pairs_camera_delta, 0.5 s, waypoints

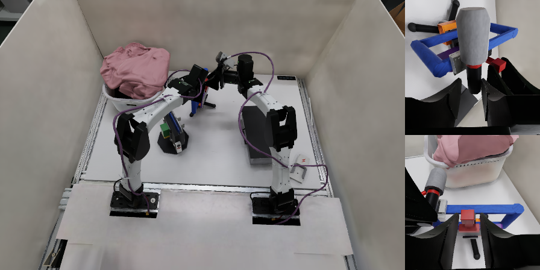R 21 -259 1021, -95 -19 25, 29 -83 47, 34. L -9 -198 996, 1 -26 97, 26 -93 -25, 33. Camera 988, 2 -48 -87

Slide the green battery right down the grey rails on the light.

R: position x=+0 y=+0 z=+0 rotation rx=+0.3 ry=+0.6 rz=+0.1 grip=-1 | L: position x=+5 y=-5 z=-3 rotation rx=+1.0 ry=+1.2 rz=-0.2 grip=+1
